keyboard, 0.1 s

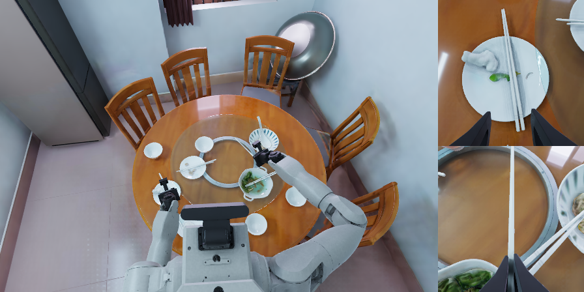R 216 1283 781, -41 75 52, 79 2 61, 5. L -278 1322 563, -23 79 57, 92 0 39, 37. Camera 1459, 0 83 56, 100 0 0

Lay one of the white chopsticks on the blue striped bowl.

R> d7 r1 w7 e1 x5 L> d1 f3 w1 q1
